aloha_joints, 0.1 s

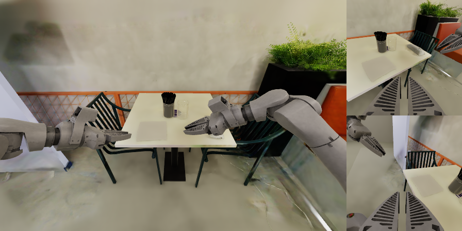R joints -29 -47 -13 -121 20 -49 60, 531 -40 261, 30 77 -56, 95 -29 11, 17. L joints 61 39 -31 -138 -34 73 -46, 494 223 261, 62 -57 -53, -61 -78 12, 17. Base. Camera 46 23 660, 83 0 -55, 1 -100 0
[1.070, 0.677, -0.548, -2.407, -0.587, 1.274, -0.805, 0.14, -0.507, -0.812, -0.227, -2.113, 0.349, -0.848, 1.055, 0.14, 0.000, 0.000, 0.000]

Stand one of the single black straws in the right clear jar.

[1.070, 0.677, -0.548, -2.407, -0.587, 1.273, -0.805, 0.14, -0.507, -0.812, -0.227, -2.113, 0.349, -0.848, 1.055, 0.14, 0.010, -0.001, 0.000]
